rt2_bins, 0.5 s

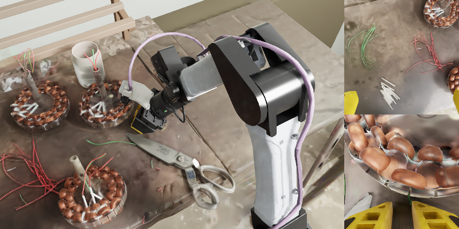R 400 -91 8, 32 58 -75, 86 -50 -2, 19. L 276 291 307, 48 -2 -88, -2 -100 1, 94. Camera -125 2 702, 58 -21 -78, -33 -94 1

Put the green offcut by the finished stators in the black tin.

0 128 128 129 128 128 128 201 128 128 128 128 128 128 0
